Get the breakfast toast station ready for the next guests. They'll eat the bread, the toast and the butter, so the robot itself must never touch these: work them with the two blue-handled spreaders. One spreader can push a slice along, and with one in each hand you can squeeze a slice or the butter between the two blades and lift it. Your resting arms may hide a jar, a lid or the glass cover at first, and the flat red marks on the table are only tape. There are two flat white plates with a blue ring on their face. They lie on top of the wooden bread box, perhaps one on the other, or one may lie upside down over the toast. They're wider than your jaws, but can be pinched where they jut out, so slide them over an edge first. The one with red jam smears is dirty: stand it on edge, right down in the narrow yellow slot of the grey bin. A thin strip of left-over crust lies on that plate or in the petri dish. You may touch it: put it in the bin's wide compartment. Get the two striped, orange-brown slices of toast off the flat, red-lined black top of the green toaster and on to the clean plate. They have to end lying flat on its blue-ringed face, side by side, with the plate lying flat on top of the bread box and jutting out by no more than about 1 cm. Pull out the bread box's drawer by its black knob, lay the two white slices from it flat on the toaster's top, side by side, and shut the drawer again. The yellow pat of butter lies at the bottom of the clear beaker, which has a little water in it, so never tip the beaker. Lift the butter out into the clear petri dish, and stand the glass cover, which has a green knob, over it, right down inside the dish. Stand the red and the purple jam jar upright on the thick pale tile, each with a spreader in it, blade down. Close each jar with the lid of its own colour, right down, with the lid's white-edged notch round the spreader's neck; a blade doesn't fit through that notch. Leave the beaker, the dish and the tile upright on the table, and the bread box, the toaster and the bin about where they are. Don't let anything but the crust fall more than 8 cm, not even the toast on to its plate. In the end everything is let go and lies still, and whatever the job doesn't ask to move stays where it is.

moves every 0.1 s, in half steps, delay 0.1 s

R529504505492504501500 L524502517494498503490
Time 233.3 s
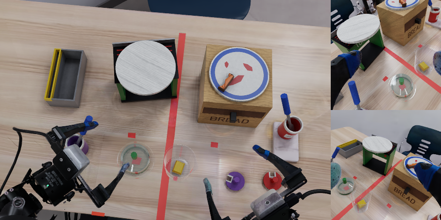C570 R526650283448510585583483553094e558625188 L477666295573526563562514423093e421636215

R560512511482512502500 L550506532489498507490
R572516514478514501500 L567496542491500507494
R547514507486508500500 L543492527
R545514509488508499500 L544492529496500504490
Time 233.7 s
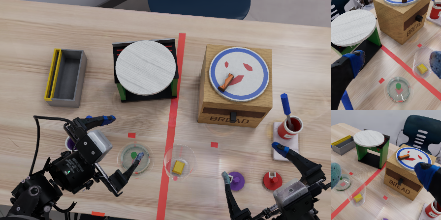C570 R536650285453517587587490549094e560624189 L485668301571534562562511423084e424643220

R558516511482512502500 L553502536491496509490
R570516516478516501500 L568494544491498505494
R545512509486510500500 L543494527
R541512509488510501500 L540498530495500505489
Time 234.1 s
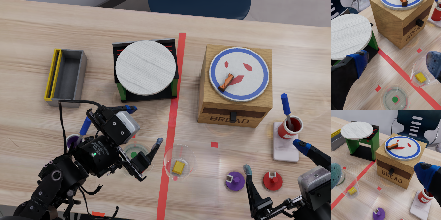C570 R546652288459525588590496543094e564622191 L495668307568541561563509423075e431651229

R552514514482514504500 L549508537489496509489
R565514519480516502500 L566498545491498509494
R544510513488510499500 L541498527495500507500
R540510515488512499500 L539500528493498507489
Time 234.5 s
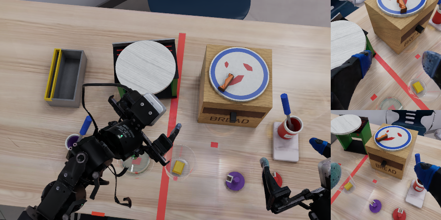C570 R554655290464534587593504537094e568621193 L505669313565548559564506424065e440657240

R549512520484516502500 L547510537489496509489
R559512525482518502500 L566502545489498507494
R540508515488512501500e508512513 L538502530493498507500
R534510516488512501500e508514515 L539502528493498507489
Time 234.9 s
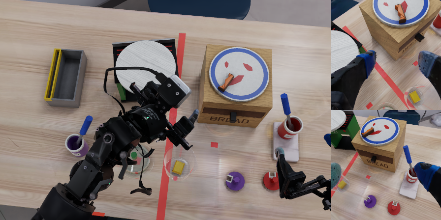C570 R562657294470542586595509529094e573621198 L514670319562555556566503425055e450659250

R539512522484516504500 L547508537489498511489e536488566
R547516527480516502500 L565502543489498509494e544478581
R530508517488510501500 L536502530495498509500
R526510517488512501500 L537506526491500509490
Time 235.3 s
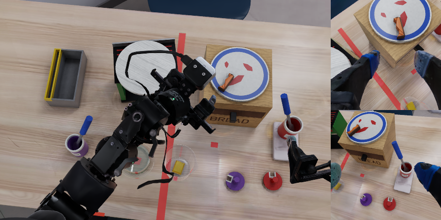C570 R569659299476551583597513520094e577621203 L525670326558562553567502426045e459656263

R527516523482514504500 L548510535487498510490
R532516530482514502500 L561502543489498509494e547456571
R524512519488510499500 L538502528493498509500e519464556
R519516522484512500500e516504534 L515512522499498508500
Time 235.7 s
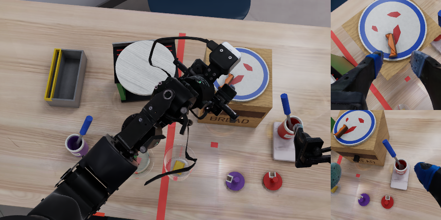C570 R572661303481558579598516511094e581619209 L534671331554568548568498426036e466652270

R516520530478514503500e522498550 L512520517498500504500
R516514534480514500500 L514524513496500504500
R513514527484510498500 L509510509e493482525
R506516519486506498500 L502502504e483482526
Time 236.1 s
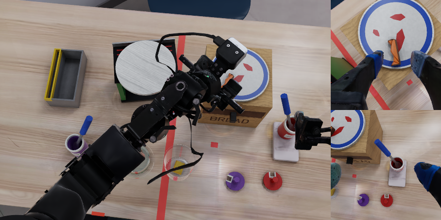C570 R574665309487569571598518501094e586617219 L537675333553571546568496427036e468649275

R504512516490506497500e505502530 L493500507505500505500
R506508513492506497500e498522518 L493500507
R500508514492506501500 L498498504
R504506514492506501500 L498498504e488488516
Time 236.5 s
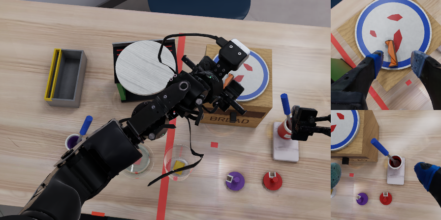C570 R574666312490573567599516498094e587616224 L537675333552571547568499427036e466648277

R502508514492506501500e490542515 Le486486520
R503506512494506499500e485550512 L495500505
R499504506
hold
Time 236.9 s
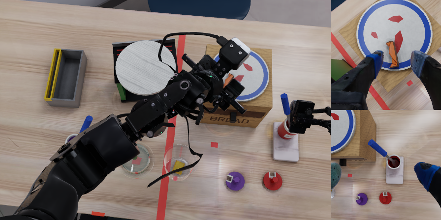C570 R575667314492577564599514495094e586622227 L537675334552571548568500427036e465646279

hold
R502504498
R502504498
hold
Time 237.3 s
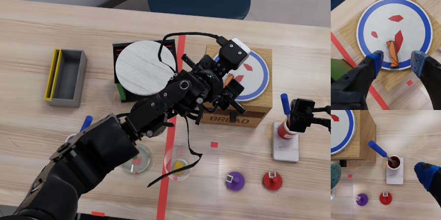C570 R575667314492576564599514495094e586622227 L536675334552571548568500427036e464646279

hold
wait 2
L502518504
L503534508
L500540504500502502500
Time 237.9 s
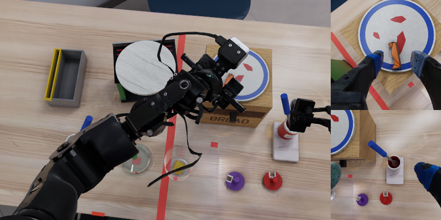C570 R575667314492577564599515494094e586623227 L536677335551570549569500428036e464646279

Re488530497 L506536499
Re484536498 L505528495e499496506
R496500502 L504522496e495494509
L500510500502502502481
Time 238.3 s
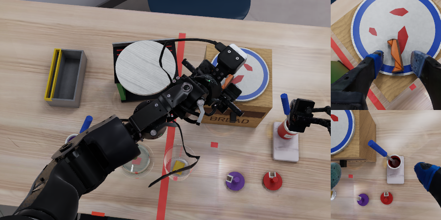C570 R575668314492577563599515493094e584627227 L538684334552571547567500426036e465646279

L496502504502500502481
Re488526499 L500500500500500500473
Re486528500 L500500500500500500482
L500500500500500500488
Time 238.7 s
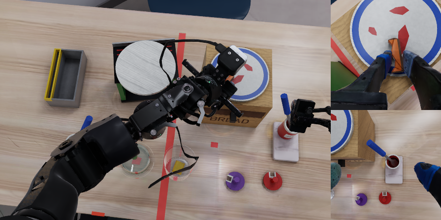C570 R575668314493577563599514494094e584628227 L537684335552570548567501426013e464645280

L500500500500500500488e497494508
R480506520498498502500 L500500500500500500488e495492509
R461512543
R453514546496498504500
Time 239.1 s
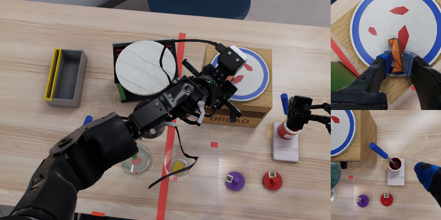C570 R572668318492577563599515495094e582632231 L537684335552570548567501426013e464645281

R455514548496498504500 L500484498
R454514552496498502500 L498466498
R453514548496496504500 L500456500
R453514548496496504500 L478462503500496498490
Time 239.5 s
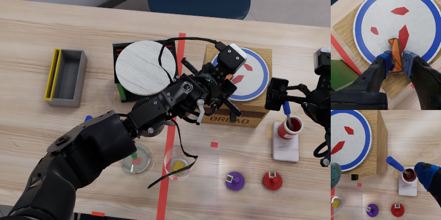C570 R564671326489578562598517496094e578637241 L536681335551571548567501426013e462644281

R453516550 L452472502498492496490e449492510
R451516546496498502500 L444478505500490496490e444492507
R460516537494498503500 L440484503502492500490
R466516534494498503500 L439488497500492498490
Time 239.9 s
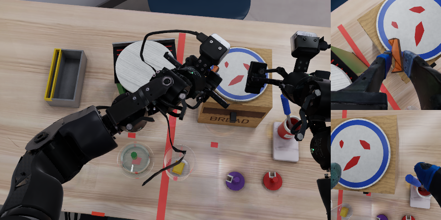C570 R556674336487579560598518497094e572640251 L527675337549571551572500431013e454643282

R468516532 L429492498498488496490
R474512521 L451496498498492498490
R485514510 L453494497498492498490
R493518505 L443492499498490496490
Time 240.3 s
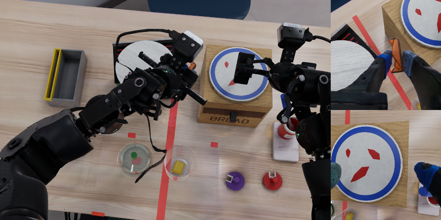C570 R551677341486580559598519497094e568641257 L514674337546570554576499435013e443643280

R492522501 L424494505498486498490
R492516499 L452496500500490498490
R492510497 L455498497500492498490
R492506499 L443500499498490496490
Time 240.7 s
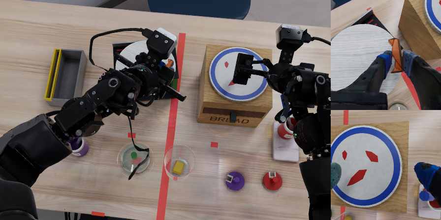C570 R551679341486580559598519497094e567641257 L502673339542570557581499442013e436642277

R492504499 L424500505500484498490
R492504499 L452498504500490498490e475502477
R492504499 L458502499498492498490e481504476
R494502499 L444504503500488498490
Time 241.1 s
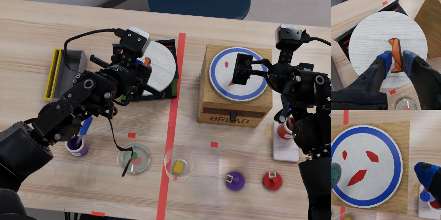C570 R551679342486579559598519497094e567641258 L489673340537570561587497450013e429642271

L428508504500484498490
L452506502500490498490
L456510501500492500490
L448516504500490498490
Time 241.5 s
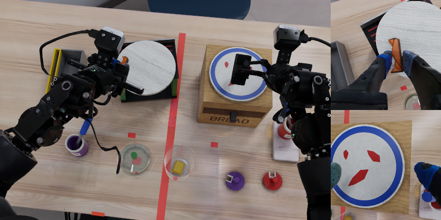C570 R550679341486580559598519498094e567641258 L478675341531570564591498458013e425641267

L430522506498484500490
L450518504498488500490
L454522503498490498490
L448530506500488498490
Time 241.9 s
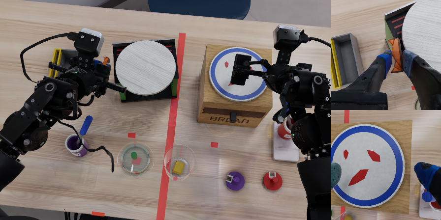C570 R550679341486580559598519498094e567641258 L467678343527569567594497465013e421640263

L430540508498484502490
L454528503498490500490
L458530503498492500490
L452540506500490500490
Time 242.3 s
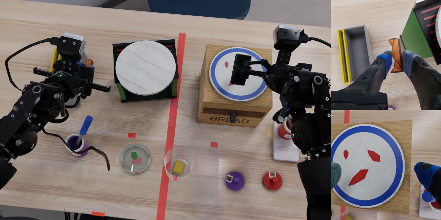C570 R550679341486580559598519498094e566641258 L456684345520569569596499473013e420640261

L440552505498486500490
L460538503496490500490
L464538504498492500490
L463546508500494498490
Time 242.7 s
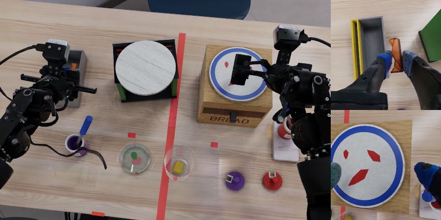C570 R550679341486580559598519498094e566641258 L446691346514570570598500480013e420641260

L448558506498490500490
L464542502498492500490
L476538503498494500490
L483536506
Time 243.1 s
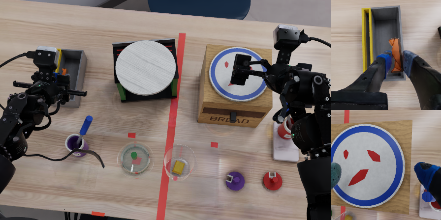C570 R550679341486580559598519498094e566641258 L438700347510570570599501485013e422643261

L480540502498496500490
L482532502
L492518503
L498516504
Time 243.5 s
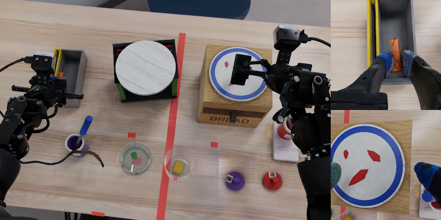C570 R550679341486580559598519498094e566641258 L434707347508571570599501487013e425645263

L504516504
L504516502
L504514502
L502514504
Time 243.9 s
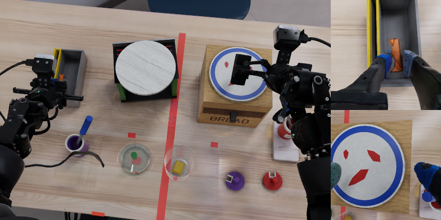C570 R550679341486580559598519498094e566641258 L434710347509571570599501487013e427645264

L504514504
L502510502
L504504502500500500514
L504498504
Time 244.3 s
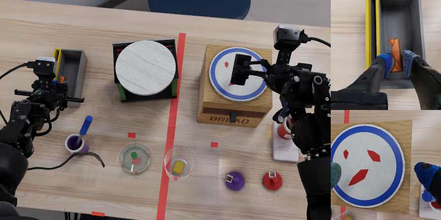C570 R550679341486580559598519498094e566641258 L433713347509571570599501487013e428646265

L504498504502500500509
L504496504
L506498503
L504498502
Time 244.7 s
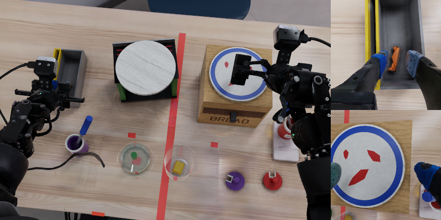C570 R550679341486580559598519498094e566641258 L434713347509571570599501486024e429646265

L502498504
L502498502
hold
hold
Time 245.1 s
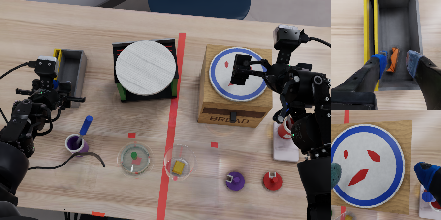C570 R550679341486580559598519498094e566642258 L434712348509571570599501486024e428646265

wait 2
R498510500 L501472494
R498518500 L505444487
R496520498 L509426493509506507500
R494516499 L514422498518510514500
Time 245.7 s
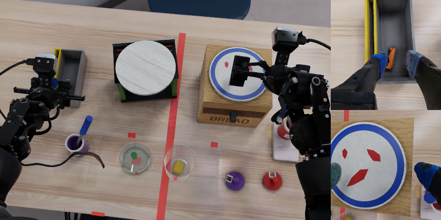C570 R550681341486580559598519497094e566642258 L435703347508569572599503486024e423644261

R492512499 L516440498516510514500
R486508500 L519442492516510516500
R482504500 L523436489518512520500
R482500502 L523448491516512514500
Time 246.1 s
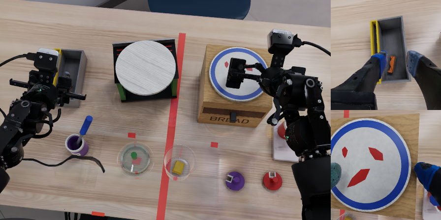C570 R548683341486580558598519498094e565643258 L438692346506562578597515481024e418640257

R482500500 L528454485518512516500
R476498501 L533450474521514522500
R478498501 L532462478514514514500
R478500501 L535466476516516514500
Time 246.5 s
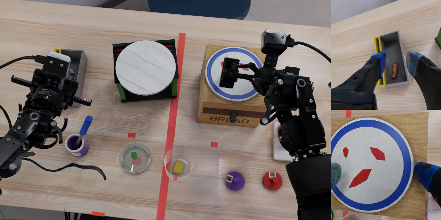C570 R545683341486580559598519497094e563644258 L444682343505552585593529476024e415637254

R476500501 L539462469520516520500
R478500501 L537476471514514513500
R478500501 L541482469514514513500e500506480
R478500501 L544478465520516520500e503512475
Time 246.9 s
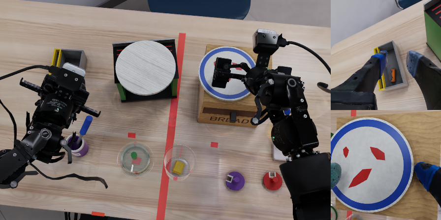C570 R541683342487580559598519497094e562644259 L451675338509540591584545471024e413636251

R480498500 L539486469513514511500
R480498500 L541490469513514511504
R478498501 L550490464520518518500
R478498501 L543498469512514513500
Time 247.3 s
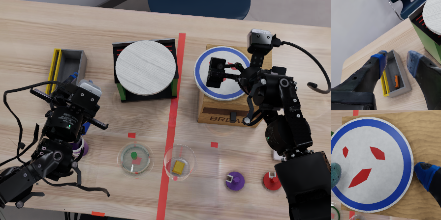C570 R538683342487580559598519497094e561645259 L459671332514530594577557470026e414637248

R496486500 L543504471512514513500e517528474
R514474500 L553498470520518520500e524536467
R512478503 L537506475509512511500
R512470501506498497500 L538510477511514511500
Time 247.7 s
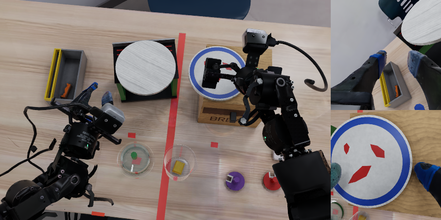C570 R536682341485580558598519498094e561645259 L469670326523521595567568469028e417642244

R507466493507494493500 L551510474518520520500
R509472487514486482491 L565520472519524522500e534536480
R510488481519482474491 L562520479521522522500e540538479
R507500473521478471489 L555526488521520522500
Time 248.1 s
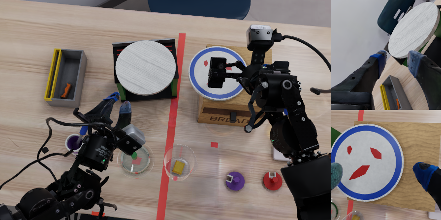C570 R539676340488577563599511505088e564643257 L481671321535511593553580471028e421646243

R505498473521478473494 L556528493521522524500
R505496475521478473491 L557528501521522526500
R505498475521478471494 L557526505521522526500e540526511
R505498473521478471491 L554528512521522526500e542526515
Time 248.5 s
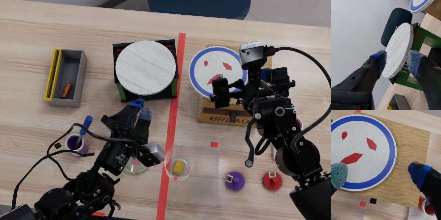C570 R540676335493569572597489520076e569643250 L493675319549503587535591478028e428651244

R505498473521476473494 L548530518521522524500
R505498473521476473492 L546530529521522526500
R507500473521478471494 L548530531521522526500
R505498473521478471491 L547528537521522526500
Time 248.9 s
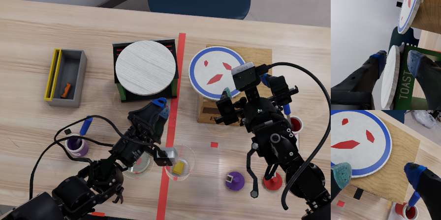C570 R542675330494558581589466531066e574640243 L504680322563499578516598488028e435655249

R505500473519478474494 L543528541521522528500
R505498473519478474492 L537520540516514520500e547506539
R505500473519480474494e515486470 L530514537509508511500e548506529
R507498473521480473491e513486470 L515508524
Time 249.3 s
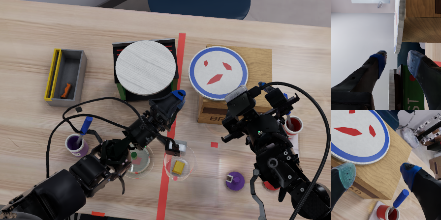C570 R543675325491548587574445538056e578637237 L514684329573500568500600500028e443656258

R507500473521480473494 L498506514
R509496475521480473492 L495502505
R507500473519480474494 L494502503
R509500475519480472491 L496502502
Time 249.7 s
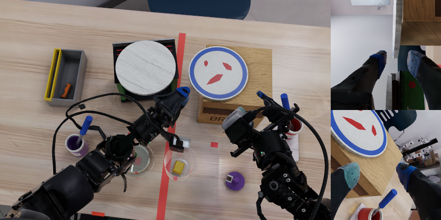C570 R544674320484534593554424537044e581633232 L516685330574500567500600501028e447657260

R509502475519480472494 L496502504
R511502475517482474492
R510504479516484478494
R508502483514486482500 Le507506489
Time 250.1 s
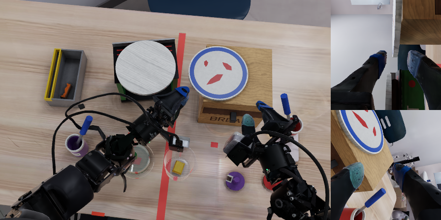C570 R545673316477525594534412532034e583630230 L515685331574500568500600501028e447657260

R508502483510488485494 Le507506489
R508502483510488483494
R506500485512488482500 L501506494
R507502487509492487500e498502486 L502504496
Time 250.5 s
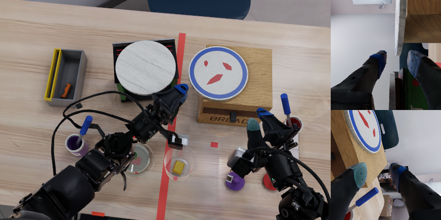C570 R546673313472520594521406527028e584628228 L515684332573499568500600502028e447657259

R505502493503496494500e496504486
R504500498
hold
hold
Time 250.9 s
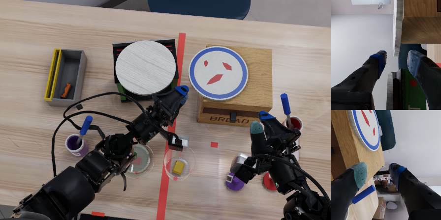C570 R547673312471520594518405526028e584628227 L515685331573499568499600502028e448657259

hold
hold
L510502513
L521502524498500500500
L524500531
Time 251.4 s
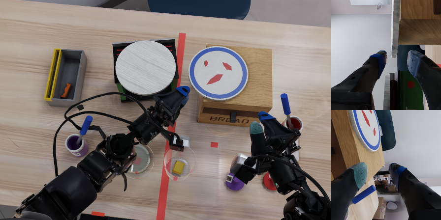C570 R547673312471520594518405526028e584628227 L517686332574500568499600500028e450657260

L522498532
L515502524
Re493510491 L512500519
Re493510489 L505498511500498500488
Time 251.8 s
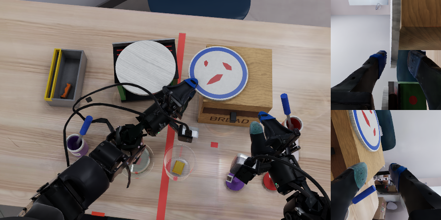C570 R547673312470520594517405525028e583628227 L521686337574501568499600500028e455656264

L501496506500498500488
L498496504500500500477
L498496502502500500483
L498502502500500502494
